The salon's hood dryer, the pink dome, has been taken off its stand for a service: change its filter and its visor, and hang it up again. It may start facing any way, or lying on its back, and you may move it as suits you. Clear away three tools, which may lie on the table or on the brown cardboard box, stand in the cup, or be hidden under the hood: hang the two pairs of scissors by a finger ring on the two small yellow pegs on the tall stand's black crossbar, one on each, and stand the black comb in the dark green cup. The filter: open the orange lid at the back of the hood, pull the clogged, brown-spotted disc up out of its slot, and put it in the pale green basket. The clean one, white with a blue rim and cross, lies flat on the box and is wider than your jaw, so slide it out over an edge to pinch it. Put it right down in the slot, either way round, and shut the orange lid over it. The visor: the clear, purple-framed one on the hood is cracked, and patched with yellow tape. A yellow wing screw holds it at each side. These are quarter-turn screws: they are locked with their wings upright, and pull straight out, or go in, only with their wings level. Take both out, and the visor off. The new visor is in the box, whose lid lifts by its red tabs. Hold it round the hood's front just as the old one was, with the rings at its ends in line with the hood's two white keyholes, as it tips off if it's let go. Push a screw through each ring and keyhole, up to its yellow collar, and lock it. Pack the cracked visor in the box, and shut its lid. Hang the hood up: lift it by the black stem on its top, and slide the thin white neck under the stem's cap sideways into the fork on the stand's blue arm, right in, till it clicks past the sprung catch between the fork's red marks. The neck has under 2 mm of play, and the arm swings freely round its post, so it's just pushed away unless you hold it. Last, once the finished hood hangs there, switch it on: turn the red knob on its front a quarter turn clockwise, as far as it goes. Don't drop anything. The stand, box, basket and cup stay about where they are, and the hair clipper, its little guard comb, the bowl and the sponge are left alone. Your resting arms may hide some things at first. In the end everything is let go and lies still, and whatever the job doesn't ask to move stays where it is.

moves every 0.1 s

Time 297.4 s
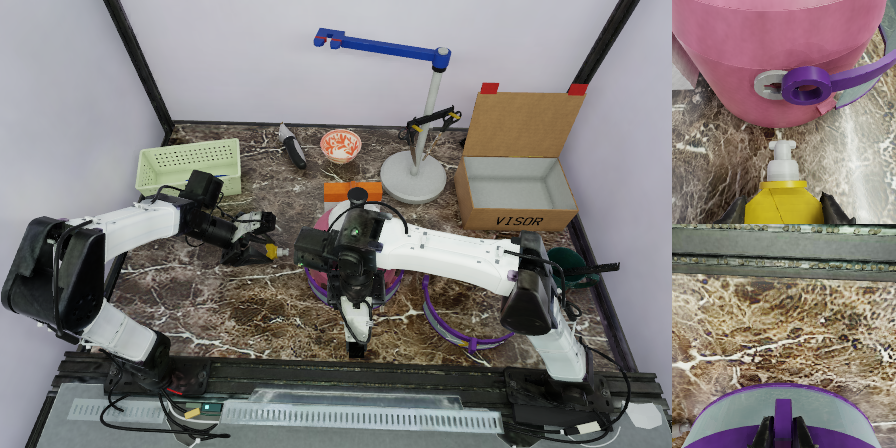C557 R508689324503600499400503501010 L463694359578563499500498400041

R501502514500498500492
R501504513
R500504511500498500492
R500505510
R499507510500498500492
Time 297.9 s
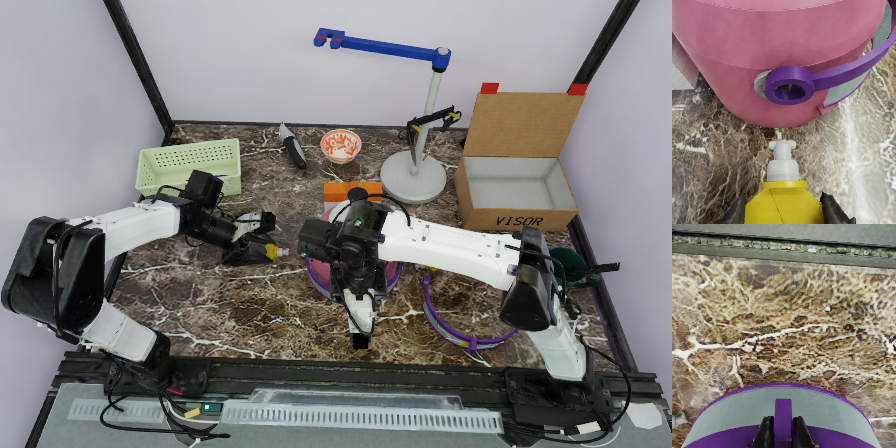C557 R509689328503600499400503498010 L463694359578563499500498400041

R499507510
R499507508
R498507505
R498507503
R498507502
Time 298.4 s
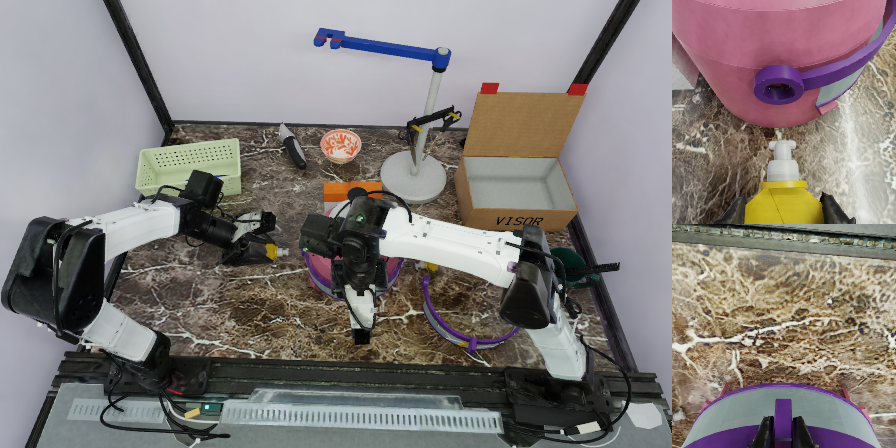C557 R509689330502600499400502497010 L463694359578563499500498400041

R498507502
R498507502
R498507502
R498507502
R498505501
R499502500
hold
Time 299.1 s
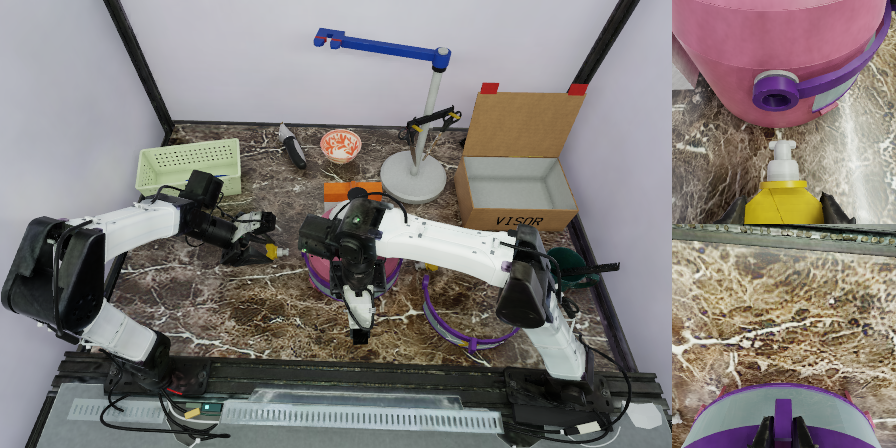C557 R509691331503600498400503497010 L463694359578563499500498400041

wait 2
R500497500501499500492
R500496499502499501492
R500496500
R500496500
R500497500
R500496500
R500496500
R500496500
R500496500
R500496501
R500496500
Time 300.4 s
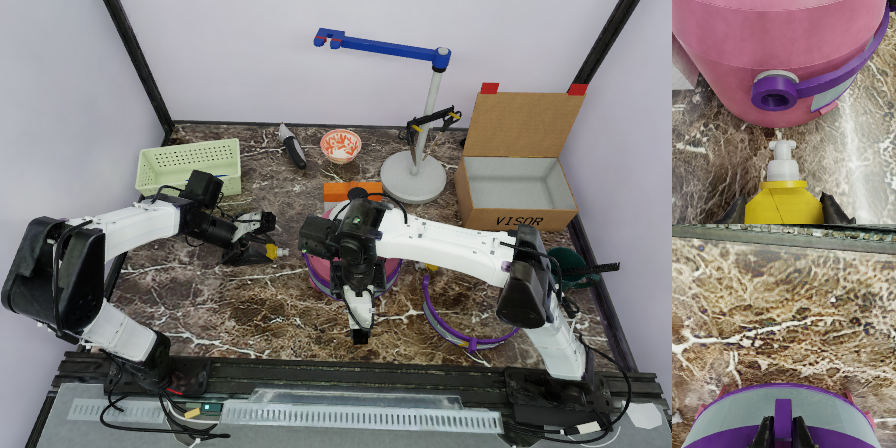C557 R509692331503600499400503497010 L463694359578563499500498400041

R500496500
R500496500
R500496500
R500496501
R500496501
R500497500
R500497500
R500498500
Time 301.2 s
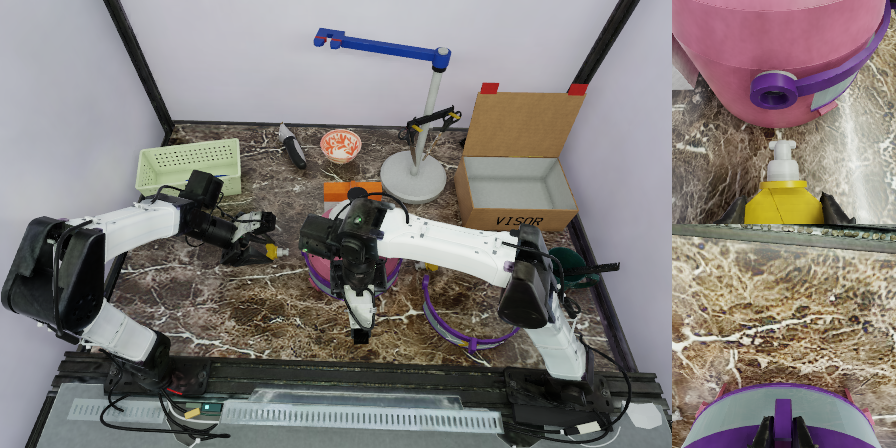C557 R509691331502600500400502497010 L463694359578563499500498400041

hold
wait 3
R500504499501500499492
R500507499502500499492
R500508499
R500507499
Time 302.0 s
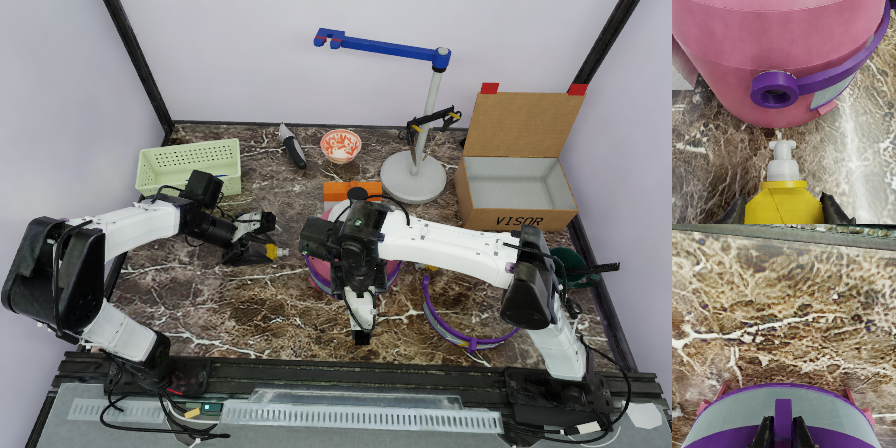C557 R509691331503600502400503496010 L463694359578563499500498400041

R499506499
R499505499
R499505499
R499505499
R499505499
R499504499
R499504499
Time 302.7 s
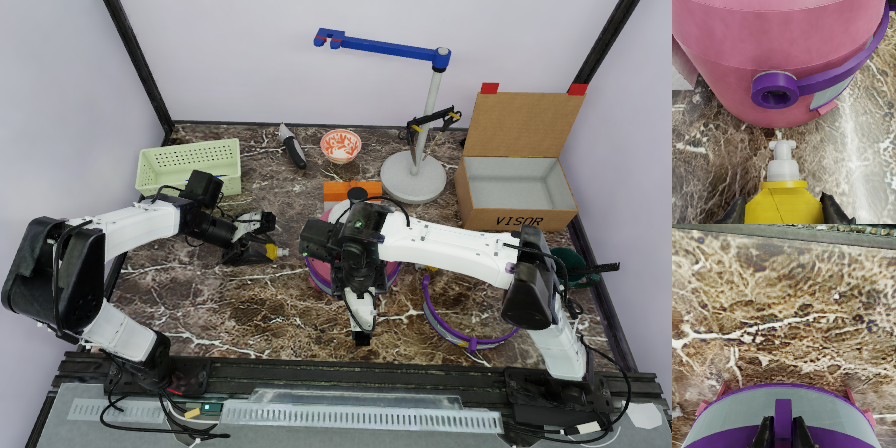C557 R509692331503600503400503496010 L463694359578563499500498400041

R499504499
R500503499
R500503499
R500503499
R500503499
R500503500
R500503500
R500503500
R500502500
R500502500
R500502500
R500502500
R500502500
R500502500
R500502500
R500502500
R500502500
L503499502
L506498503
L508498504
L509497506
L511496508
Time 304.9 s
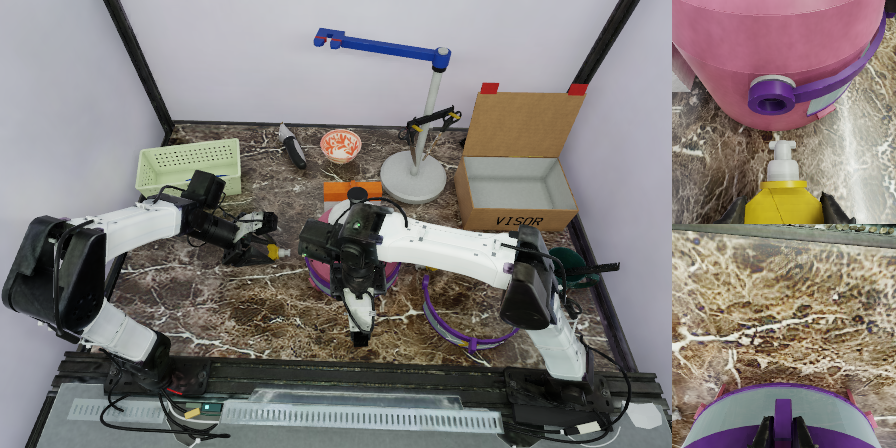C557 R509693331503600503400503497010 L464694358578563498500497400041

L511496509
L509496509
L505498508
L503499508502498501490
L502499508502498501490
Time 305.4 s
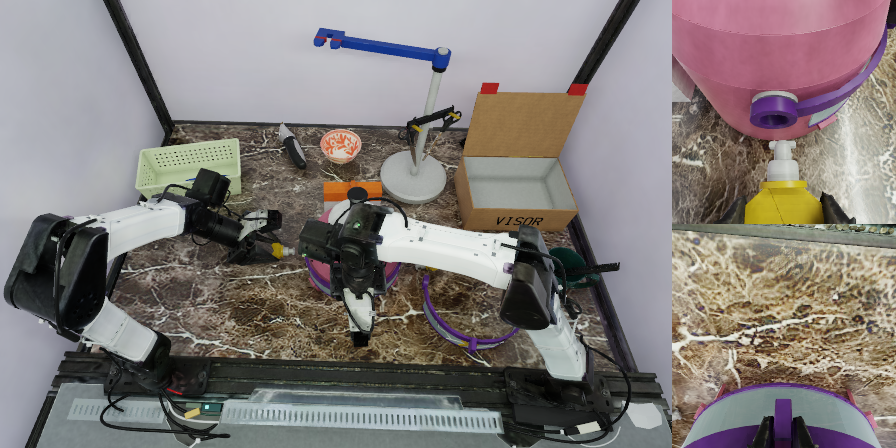C557 R509693331503600503400503497010 L466693359578562497500496400041

L502499508502498501490
L501499507
L501499506
L501499504
L501500502
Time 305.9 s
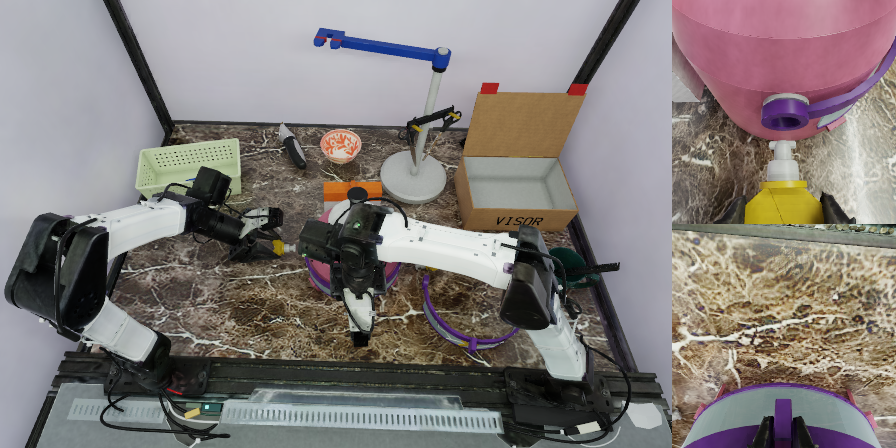C557 R509693331503600503400503497010 L467693361578563500502498400041

hold
hold
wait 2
L502500499
L505501499
L508501498
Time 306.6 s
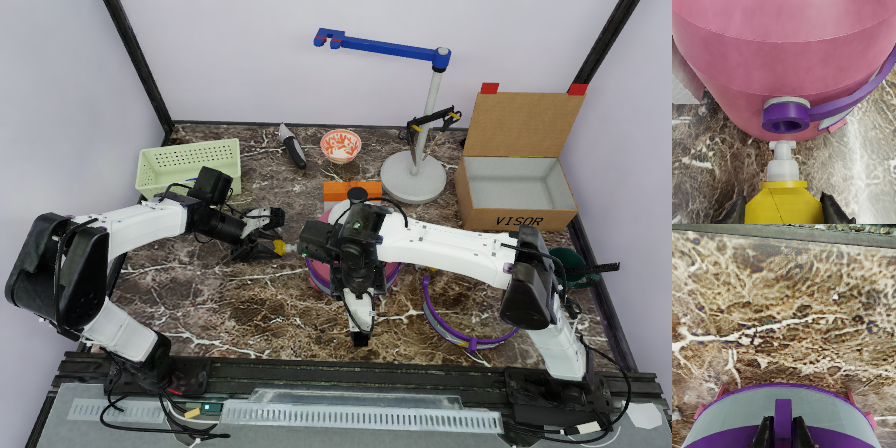C557 R509693331503600503400503497010 L468693361578563500501498400041

L509501498
L505501499
L502502500
L499502500
L499503499
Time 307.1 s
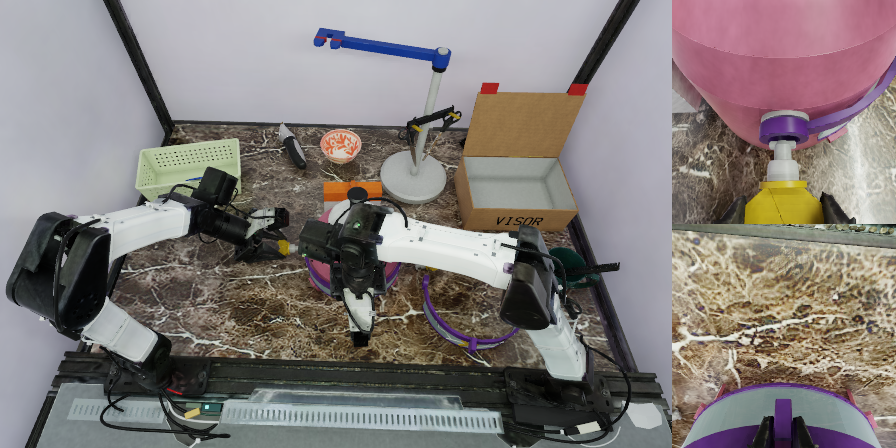C557 R509693331503600503400503497010 L470693361578562500501498400041

L499502499
L499502499
L499502498
L499502498
L499502498
L499502498
L499502498
L499502498
L500502498
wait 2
